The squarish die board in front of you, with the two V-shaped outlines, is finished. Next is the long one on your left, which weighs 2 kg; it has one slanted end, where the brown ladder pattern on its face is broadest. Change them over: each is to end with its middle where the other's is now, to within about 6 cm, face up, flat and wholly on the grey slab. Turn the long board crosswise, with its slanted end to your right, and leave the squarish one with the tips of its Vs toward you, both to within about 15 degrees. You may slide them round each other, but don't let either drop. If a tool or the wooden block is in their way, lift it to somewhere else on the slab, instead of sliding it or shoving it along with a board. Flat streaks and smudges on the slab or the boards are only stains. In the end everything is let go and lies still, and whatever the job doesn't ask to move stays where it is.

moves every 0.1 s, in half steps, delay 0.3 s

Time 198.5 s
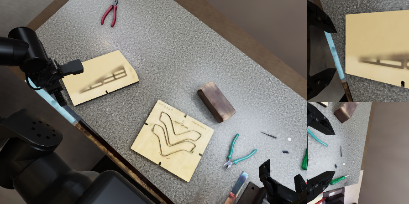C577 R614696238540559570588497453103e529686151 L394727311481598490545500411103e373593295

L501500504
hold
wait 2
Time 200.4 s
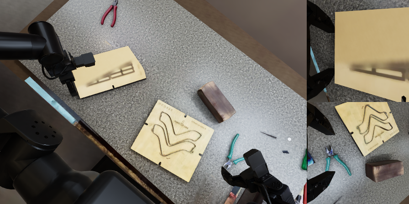C577 R574717240483593532586498551103e564659141 L403737327484598493537500407103e376609303

R440528508485456484500 L557502564502522490500
R460518503491474490500 L557502561502524490500
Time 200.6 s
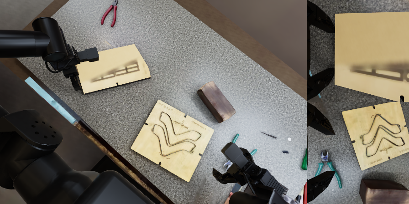C577 R565722240485597517572499570103e568657148 L408737334487599496531500405103e377612304

R484508500496488496500 L565504558502524490500
R493504501 L566504554501524489500
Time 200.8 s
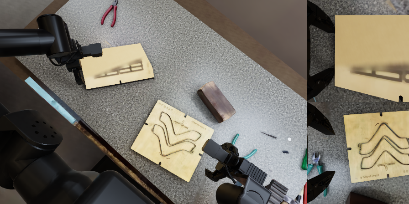C577 R558725241490599508557499582103e570657154 L412737341489599497524500403103e378615305

Re510486505 L572504548499524487500
Re512484505 L577502547499522490500
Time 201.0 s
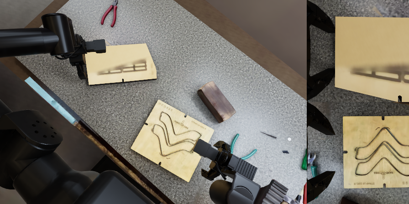C577 R555727241492600505550500586103e570658157 L416737348491600499516501401103e379619306

R506496500 L581502543499522490500
L588502539499522487500
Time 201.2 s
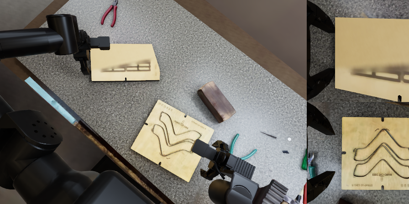C577 R554727241492600504549500587103e570658157 L420737352493600500509500400103e381622307

L587500535499522487500
L585502532498522489500
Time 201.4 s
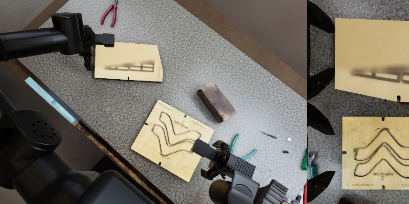C577 R554727241492600504549500587103e571656158 L427737358495600500499500400103e383628308

L589500528496524490500e544554507
L592500525498524489500e548554509
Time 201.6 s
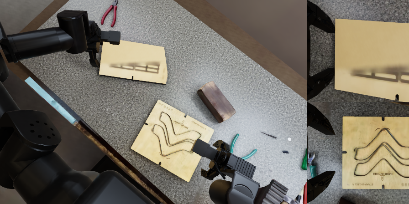C577 R555727241492600504549500587103e571656158 L435737363499600500491500400103e386633309

L594502518498522489500
L590500517496522490500
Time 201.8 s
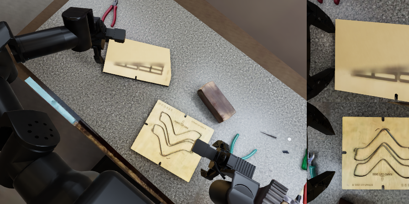C577 R554727241492600504549500587103e572656158 L440737366501600500485500401103e389636310

Re507490505 L594498516496524490500
Re508488503 L595498514496526490500
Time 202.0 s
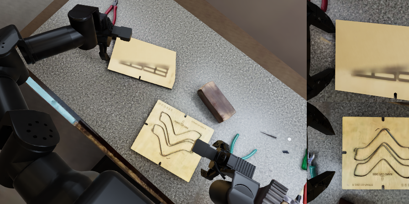C577 R554727241492600504549500587103e572656158 L449737369504600499475500403103e395642311

L590498511496524490500
L585496508496524490500
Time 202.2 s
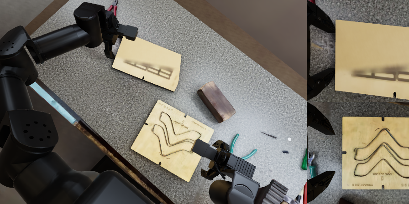C577 R554727241492600504549500587103e572655158 L456737371506600498467500405103e400645312

L568496504496520493500
L555496502498514494500
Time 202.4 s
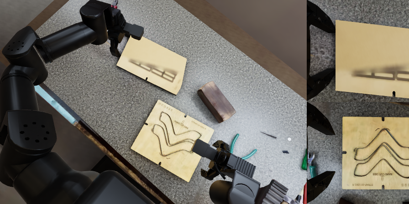C577 R554727241492600504549500587103e573654158 L462738373507600497461500408103e404647313

L534498499497508497500
L519498497
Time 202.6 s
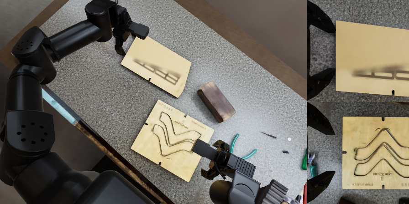C577 R555727241492600504549500587103e573654158 L471738374510599494452500412103e411649314

L512498495
L510500496
